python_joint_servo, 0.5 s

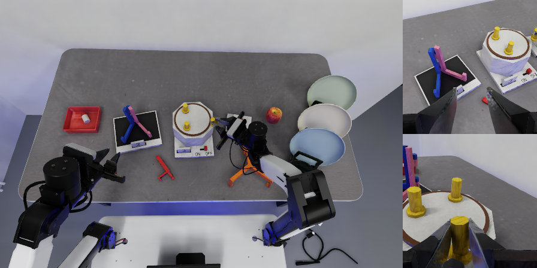R joints 16 96 42 42 -37 -16, 407 -88 154, 61 77 -18, 79 -60 12, 17. L joints -17 43 66 -56 3 2, 222 221 308, 77 -28 -57, -35 -94 0, 31. Camera -1 -6 942, 41 -4 -91, -2 -100 3
right.servo_j([0.272, 1.684, 0.740, 0.735, -0.637, -0.281])
right.gripper.move(0.017)
left.servo_j([-0.293, 0.747, 1.152, -0.980, 0.048, 0.036])
left.gripper.move(0.031)

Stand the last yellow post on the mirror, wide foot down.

right.servo_j([0.389, 1.996, 0.786, 1.244, -0.406, 0.011])
right.gripper.move(0.000)
